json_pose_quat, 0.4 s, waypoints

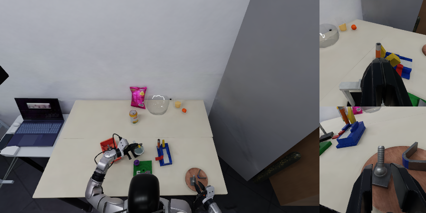R 164 -289 55, 90 38 -20, 32 -91 -26, 23. L 350 81 205, 51 -84 -19, -85 -52 1, 0. Camera -107 -39 1089, 65 -2 -76, -2 -100 2
{"right": {"position": [0.164, -0.289, 0.055], "rotation": [0.206, -0.773, -0.049, -0.598], "gripper": 0.023}, "left": {"position": [0.350, 0.081, 0.205], "rotation": [0.313, 0.674, -0.377, 0.552], "gripper": 0.000}}

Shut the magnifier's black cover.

{"right": {"position": [0.162, -0.291, 0.056], "rotation": [0.206, -0.772, -0.045, -0.599], "gripper": 0.024}, "left": {"position": [0.314, 0.058, 0.173], "rotation": [0.321, 0.669, -0.374, 0.557]}}
